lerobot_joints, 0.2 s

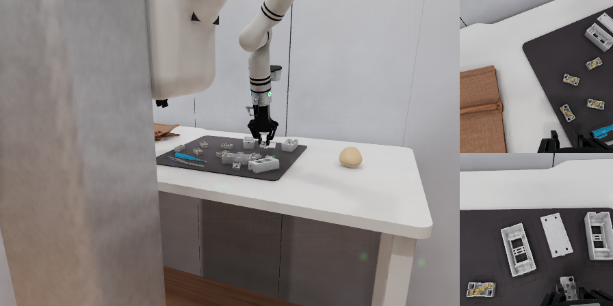R joints 84 102 0 53 79 -38 -104, 441 -65 43, 34 2 -94, 6 -100 0, 20. L joints -67 -48 172 106 98 34 -220, 345 240 157, 24 -11 -97, -42 -91 0, 27. Camera -517 -386 295, 87 40 -28, 41 -91 0
{"right_j1.pos": 84.3, "right_j2.pos": 102.4, "right_j3.pos": 0.1, "right_j4.pos": 53.4, "right_j5.pos": 78.6, "right_j6.pos": -37.5, "right_j7.pos": -103.7, "right_grip.pos": 32, "left_j1.pos": -67.0, "left_j2.pos": -48.2, "left_j3.pos": 172.1, "left_j4.pos": 105.9, "left_j5.pos": 98.3, "left_j6.pos": 34.4, "left_j7.pos": -219.8, "left_grip.pos": 44}

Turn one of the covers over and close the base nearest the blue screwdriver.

{"right_j1.pos": 81.3, "right_j2.pos": 95.1, "right_j3.pos": 5.1, "right_j4.pos": 59.4, "right_j5.pos": 84.8, "right_j6.pos": -35.7, "right_j7.pos": -110.6, "right_grip.pos": 13, "left_j1.pos": -61.4, "left_j2.pos": -44.5, "left_j3.pos": 170.5, "left_j4.pos": 112.1, "left_j5.pos": 106.4, "left_j6.pos": 25.8, "left_j7.pos": -225.2, "left_grip.pos": 49}
